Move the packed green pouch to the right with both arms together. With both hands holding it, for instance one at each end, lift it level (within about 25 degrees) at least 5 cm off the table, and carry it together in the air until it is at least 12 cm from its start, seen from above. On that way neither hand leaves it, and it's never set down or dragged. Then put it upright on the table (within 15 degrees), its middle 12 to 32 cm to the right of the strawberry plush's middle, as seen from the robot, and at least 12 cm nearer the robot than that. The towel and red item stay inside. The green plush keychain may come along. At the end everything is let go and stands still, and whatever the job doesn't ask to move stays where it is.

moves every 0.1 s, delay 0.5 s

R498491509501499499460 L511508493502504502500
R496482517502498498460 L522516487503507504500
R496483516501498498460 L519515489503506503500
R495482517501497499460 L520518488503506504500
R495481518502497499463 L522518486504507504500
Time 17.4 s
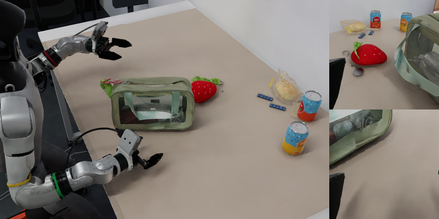C542 R493694430569518570571502429083e419688383 L470665511595497469469493405083e391680502

R494480520502497498480 L524518485504508504500
R494484517502497499500 L519518488504507504500
R495486514502497499500 L515515490503506504500
R496488512502498500500 L513511491503505503500
R496490511 L511508492502504502500
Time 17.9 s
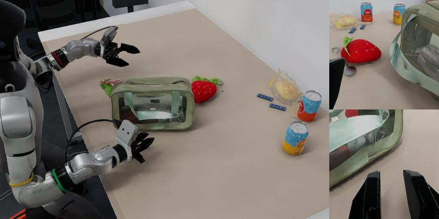C542 R492687437568515572573500431001e421689385 L479671506592502461461496408083e397678502

R496492509501498500500 L509506493502503501500
R497493508 L507505494501503501500
R497494507 L507503494501503501500
R497494507501498500500 L507502494501503501500
R497494507 L507502494502503500500
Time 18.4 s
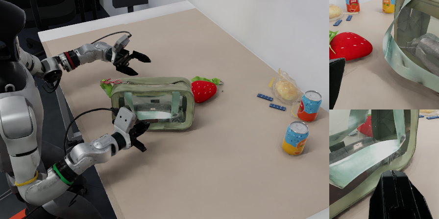C542 R491682442566513574574500433000e424689386 L485677502588509453454497412083e405676501

R498494507 L506501495502503500500
R498496505 L504500496
R498498503 L503498497
R498498503 L502497497
R499498503 L502496497
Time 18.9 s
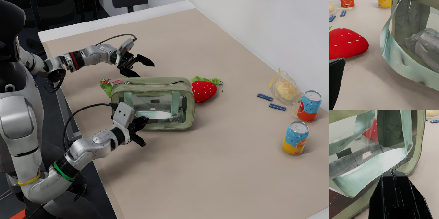C542 R490679444565512575575499434000e425689387 L488680501586511451451497413083e408675501

R499499502 L502496497
R499499502 L502496497
R499499502 L502496497
R499499502 L502496497
R499499502 L502496497
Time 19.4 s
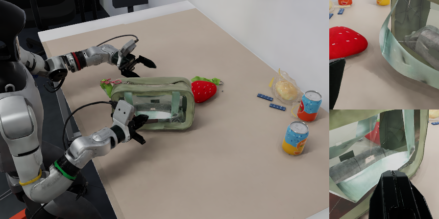C542 R490679445565512575575499434000e426689388 L489681500586513450450497413083e410674500

R499499502 L502496497
R499499502 L502496497
R499499502 L502495497
R499499502 L501497498
L501497498
L501497498
L501497498
L501497498
L501497498
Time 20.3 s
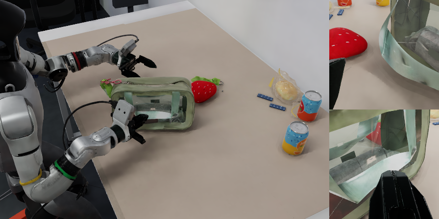C542 R489679446565512575576500435000e426689388 L489681500586512450450498414083e410674500

L501498498
L501498498
L501498499
L501498499
L500498499
L500498499
L500498499
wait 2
R498500508 L503499491
R497500516501499499500 L506499483500499500500
R496501521 L508500476
